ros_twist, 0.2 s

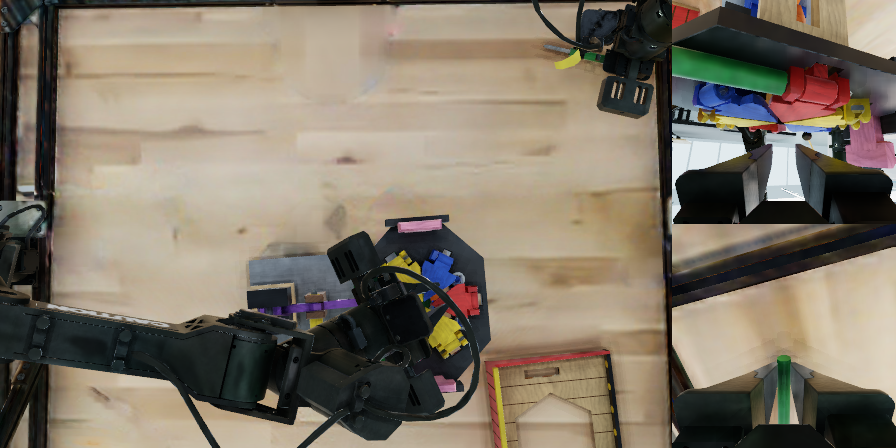R 267 -353 28, 0 -1 -100, -97 24 0, 10. L -42 -86 195, 32 -76 -56, 91 41 -4, 20. Camera 3 -4 870, 5 3 -100, 0 -100 -3

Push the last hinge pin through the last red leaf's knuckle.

right_twist: {linear: {x: -0.006, y: -0.002, z: 0.047}, angular: {x: 0.00, y: 0.00, z: 0.00}}
right_gripper: {position: 0.000}
left_twist: {linear: {x: 0.001, y: 0.001, z: -0.002}, angular: {x: 0.00, y: 0.00, z: 0.00}}
left_gripper: {position: 0.020}
